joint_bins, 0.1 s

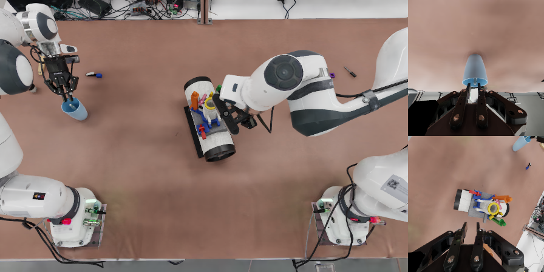R joints -36 53 115 -131 -63 102 -16, 263 -89 320, 24 14 -96, 83 49 27, 26. L joints -7 33 16 -101 -6 87 7, 430 594 129, -71 -9 -70, 12 -99 0, 19. Camera -87 14 1038, 35 0 -94, -1 -100 0

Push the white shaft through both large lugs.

128 128 128 128 128 128 128 76 128 128 128 127 128 129 128 56
